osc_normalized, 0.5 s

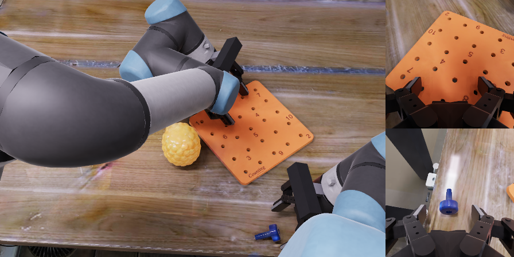R 337 -175 46, -8 46 -89, 99 17 0, 69. L 627 -93 31, -23 -57 -79, -93 37 0, 85. Camera 6 -17 881, 55 2 -84, 4 -100 0

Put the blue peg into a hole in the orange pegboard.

[-0.007, 0.044, -0.093, 0.006, -0.007, 0.001, -0.12, -0.006, 0.001, -0.018, 0.000, 0.000, 0.000, -1.00]
